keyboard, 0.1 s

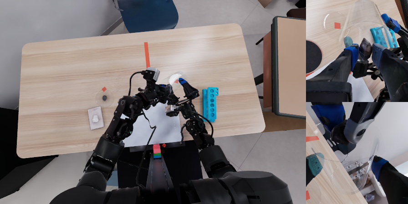R 91 607 195, -43 -17 89, 52 -85 8, 67. L 57 583 170, 67 57 47, 74 -55 -38, 18. Camera 752, 0 98 19, 100 0 0

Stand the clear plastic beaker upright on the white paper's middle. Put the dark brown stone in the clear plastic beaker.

R> x6 L> d3 f4 w4 x5
